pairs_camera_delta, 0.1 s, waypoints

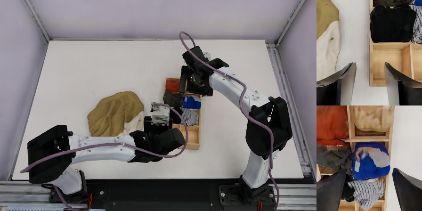R 140 -54 990, 0 4 100, 99 11 -1, 71. L 5 82 928, 9 -51 86, 100 7 -7, 40. Camera 947, 0 -50 -87

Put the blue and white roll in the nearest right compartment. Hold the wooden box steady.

R: position x=+0 y=-1 z=+0 rotation rx=+0.8 ry=-0.1 rz=+0.4 grip=-1 | L: position x=-1 y=-1 z=+4 rotation rx=+2.1 ry=-1.5 rz=+0.1 grip=-1
